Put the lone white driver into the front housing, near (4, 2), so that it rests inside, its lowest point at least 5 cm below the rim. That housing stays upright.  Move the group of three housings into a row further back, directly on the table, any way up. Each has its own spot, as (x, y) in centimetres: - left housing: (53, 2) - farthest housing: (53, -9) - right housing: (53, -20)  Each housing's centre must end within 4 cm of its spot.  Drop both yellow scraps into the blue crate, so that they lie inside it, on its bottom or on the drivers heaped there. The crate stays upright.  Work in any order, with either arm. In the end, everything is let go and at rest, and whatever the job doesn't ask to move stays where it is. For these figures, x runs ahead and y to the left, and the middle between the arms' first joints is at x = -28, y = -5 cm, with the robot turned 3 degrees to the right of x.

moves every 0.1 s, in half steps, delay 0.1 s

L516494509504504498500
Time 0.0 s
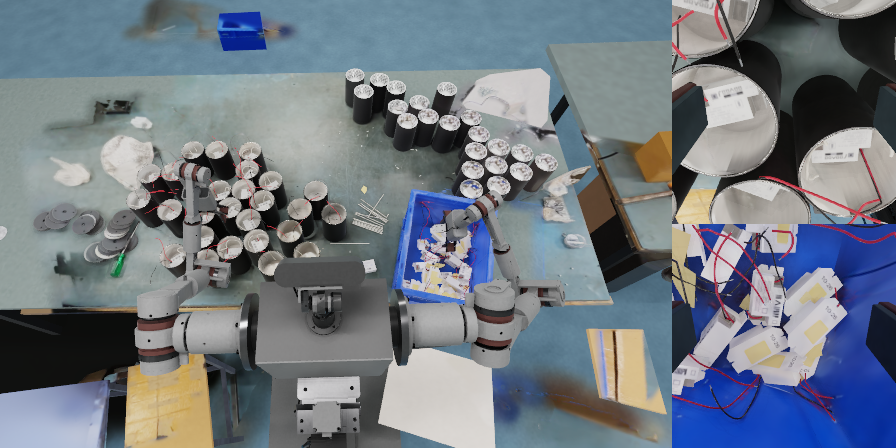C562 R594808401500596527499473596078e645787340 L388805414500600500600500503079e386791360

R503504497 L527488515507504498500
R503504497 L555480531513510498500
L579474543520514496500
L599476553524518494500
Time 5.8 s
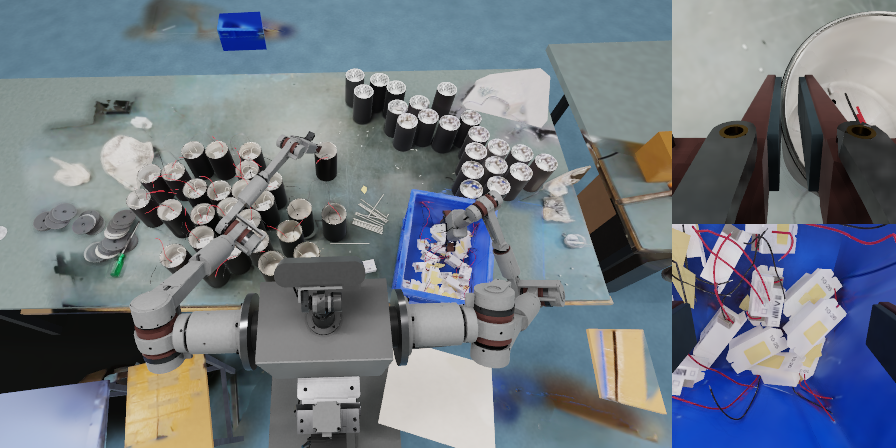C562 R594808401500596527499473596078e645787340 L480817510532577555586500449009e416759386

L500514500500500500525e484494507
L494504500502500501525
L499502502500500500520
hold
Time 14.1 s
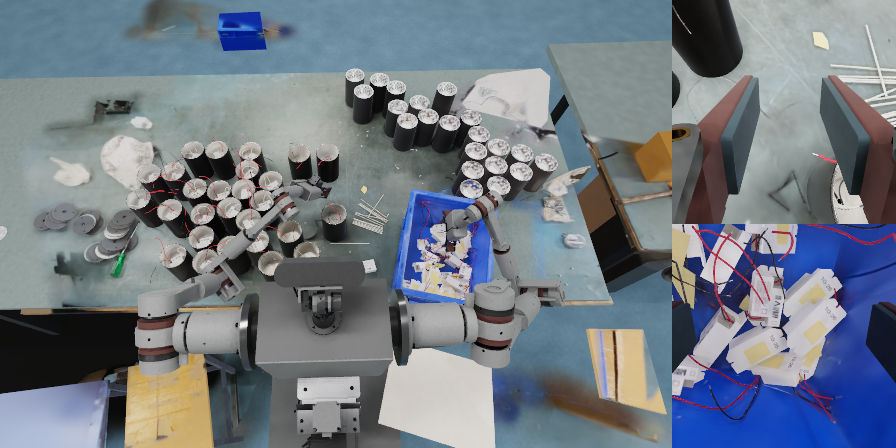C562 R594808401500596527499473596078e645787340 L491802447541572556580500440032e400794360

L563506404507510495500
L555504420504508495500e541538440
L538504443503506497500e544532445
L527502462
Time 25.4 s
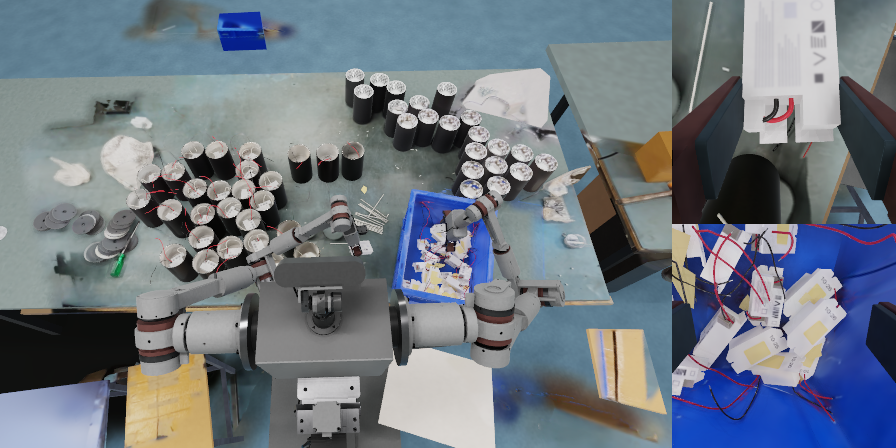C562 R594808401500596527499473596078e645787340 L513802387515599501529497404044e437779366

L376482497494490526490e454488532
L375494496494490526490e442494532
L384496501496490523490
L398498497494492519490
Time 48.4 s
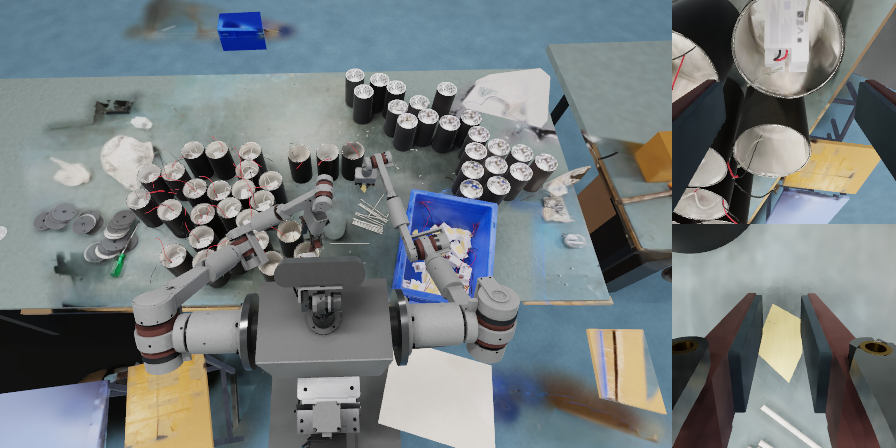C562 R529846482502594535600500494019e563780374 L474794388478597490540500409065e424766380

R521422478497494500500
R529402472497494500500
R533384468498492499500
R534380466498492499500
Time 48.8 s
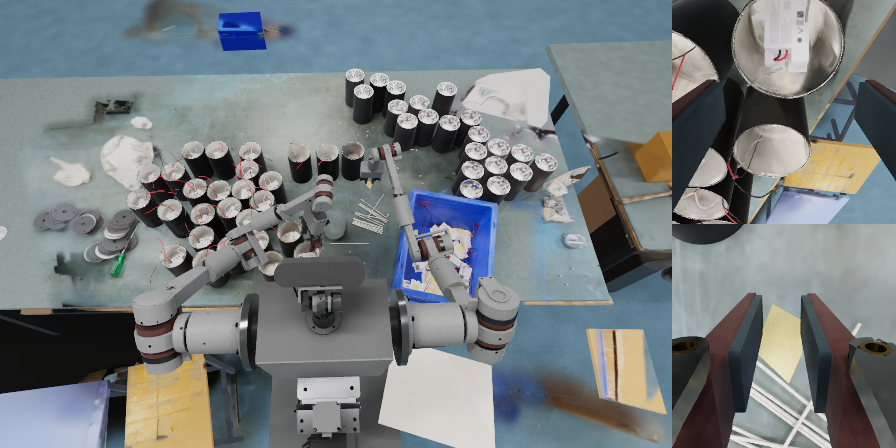C562 R534829475501595532600499499019e566781375 L474794388478597490540500409065e424766380

R534378466498494499500
R539380460498492499500
R545384457497490500500
R558402441494484498500
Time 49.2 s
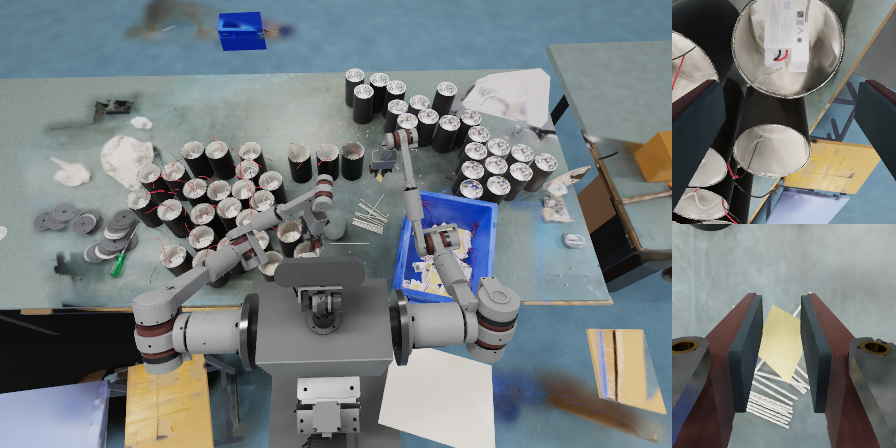C562 R542803466500596529600498506019e572778379 L474794388478597490540500409065e424766380

R568418429490476497500
R580444418484464494500
R587464411481456492500
R592484408481458492500
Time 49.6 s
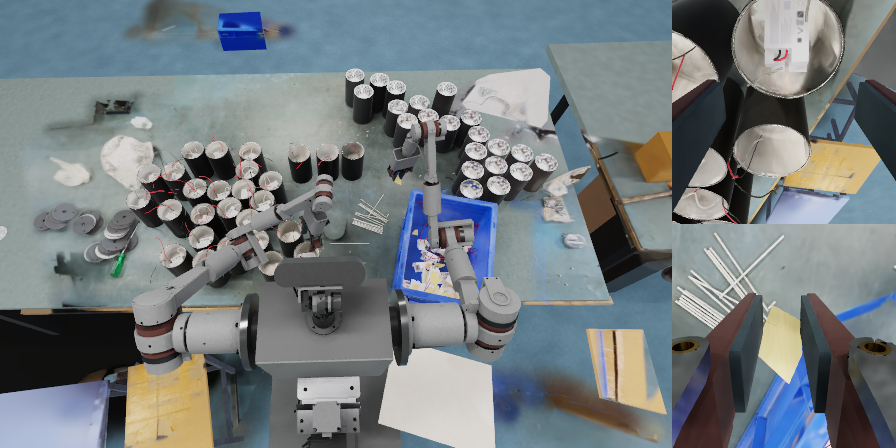C562 R557788449498598518595497531019e583774382 L474794388478597490540500409065e424766380

R592496405481460494500
R588506412484460494500
R584518414482462493500
R567528431488480495500e548532465
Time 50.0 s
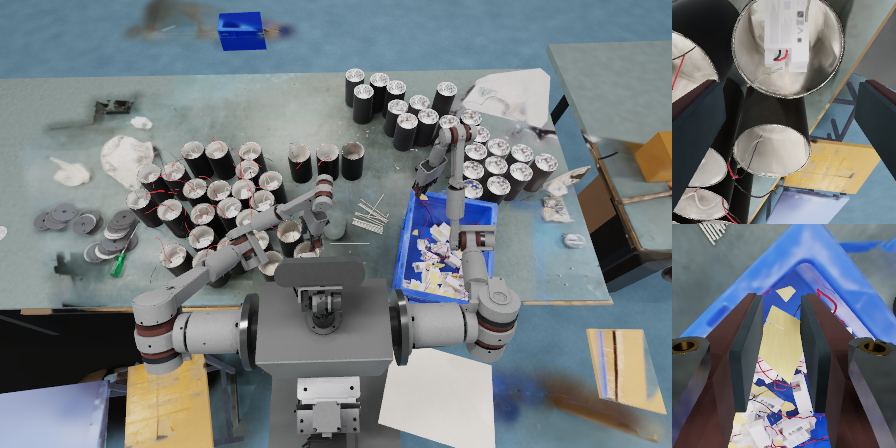C562 R575787429498600504580499560019e598777380 L474794388478597490540500409065e424766380

R551534449
R533528465
R521522478
R509512489500500500525
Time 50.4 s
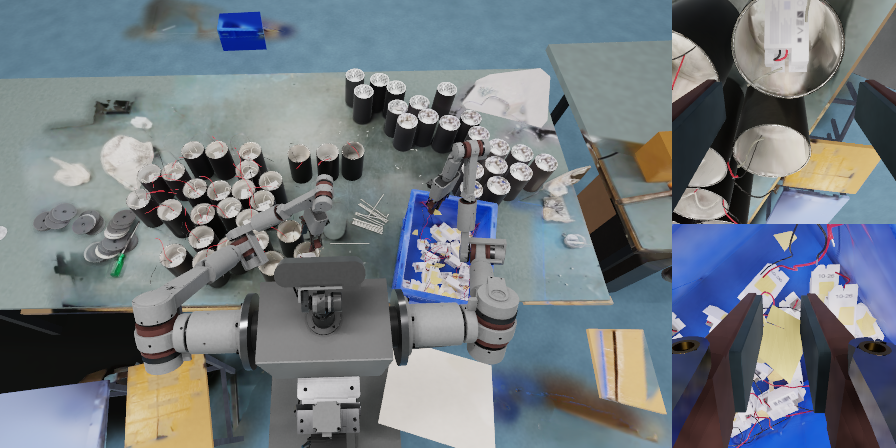C562 R585793419500600500577500564019e606783373 L474794388478597490540500409065e424766380

R503504497500500500525
R500502500500500500518
hold
hold
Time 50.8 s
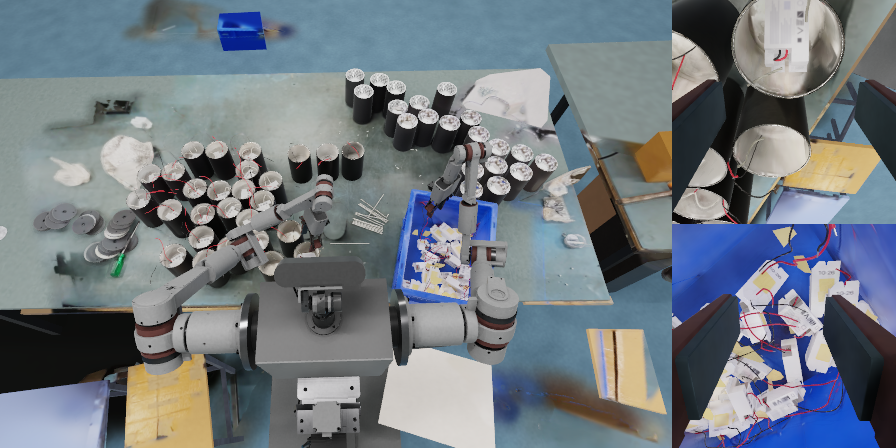C562 R585795418500600500577500564042e607784372 L474794388478597490540500409065e424766380

hold
hold
hold
hold
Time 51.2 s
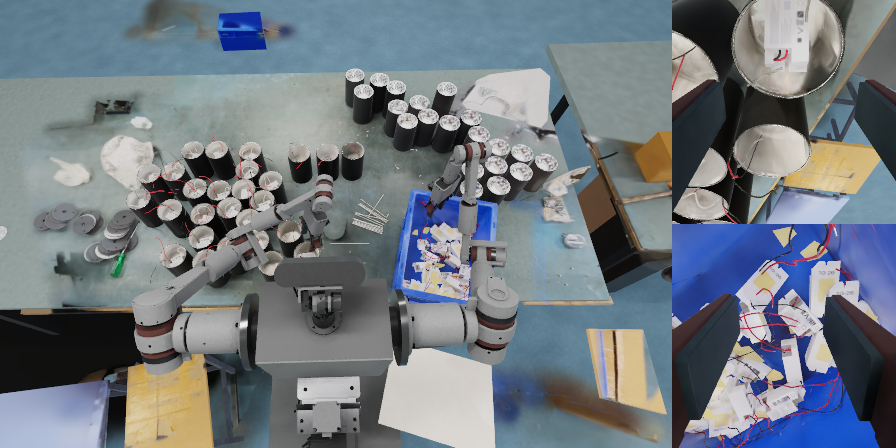C562 R585795418500600501577500564042e607784372 L474794388478597490540500409065e424766380

R500484500500500500512
R500470500500500500512
R500460500502500501525
R499452502502500501519
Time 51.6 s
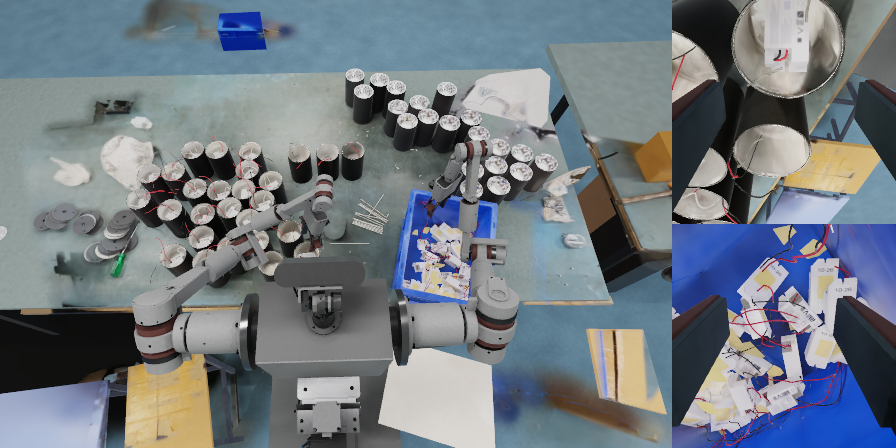C562 R586791418500600500577500564055e607782374 L474794388478597490540500409065e424766380

R500462503501500498519
R500474503501500498510
R499488502500500500506
hold
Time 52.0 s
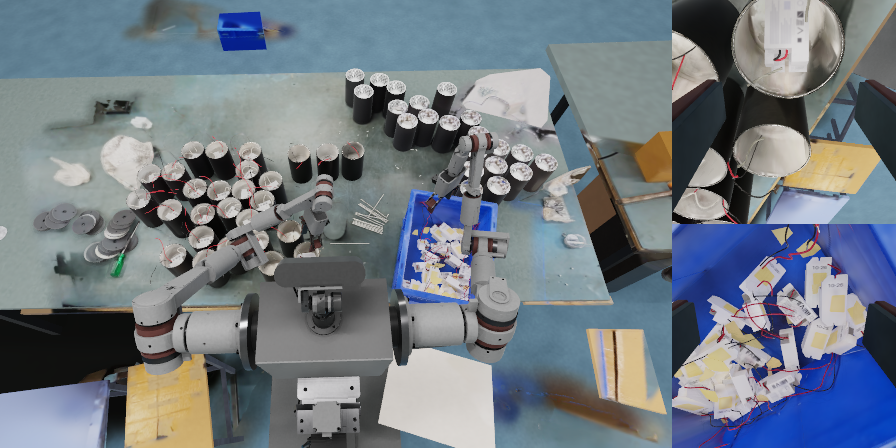C562 R586784418500600501577499564076e607777378 L474794388478597490540500409065e424766380

hold
hold
hold
hold
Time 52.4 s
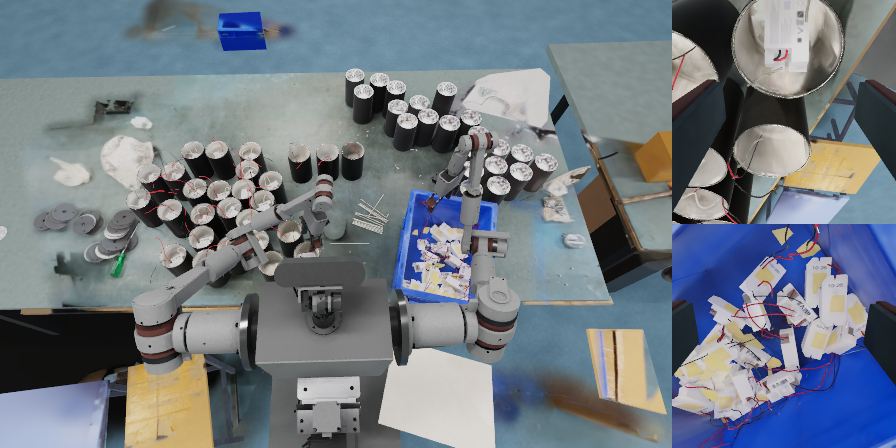C562 R586784418500600501577499564076e606777378 L474794388478597490540500409065e424766380

hold
hold
hold
hold
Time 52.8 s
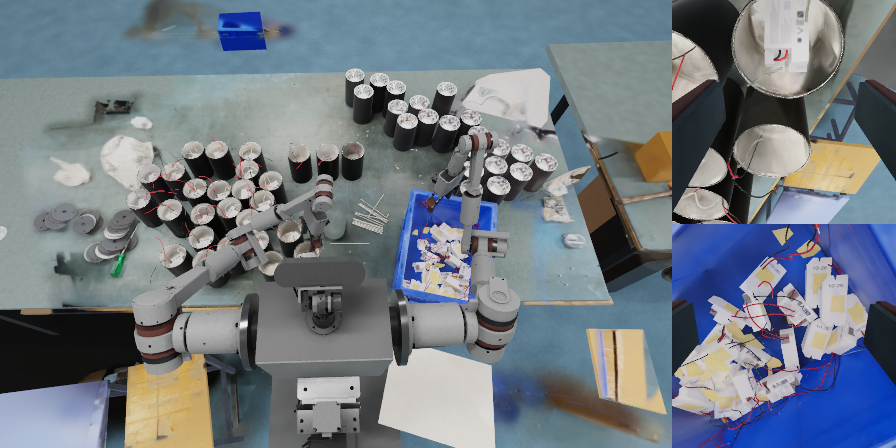C562 R586784418500600501577499564076e606777378 L474794388478597490540500409065e424766380

hold
hold
hold
hold
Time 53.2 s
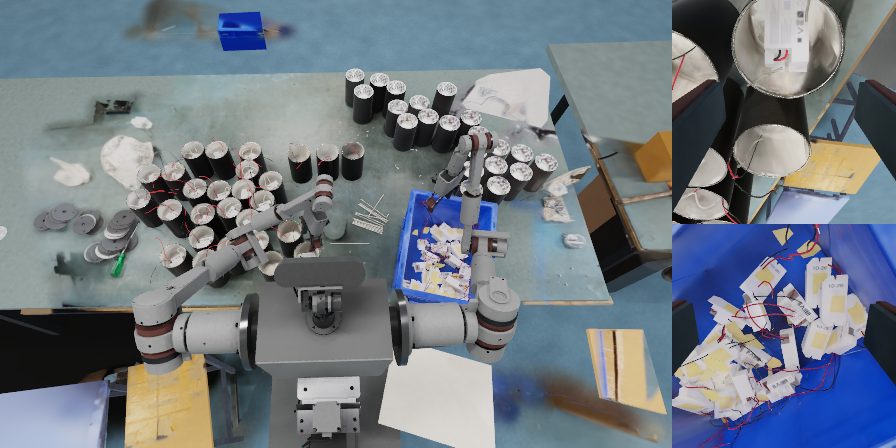C562 R586784418500600501577499564076e606777378 L474794388478597490540500409065e424766380

done
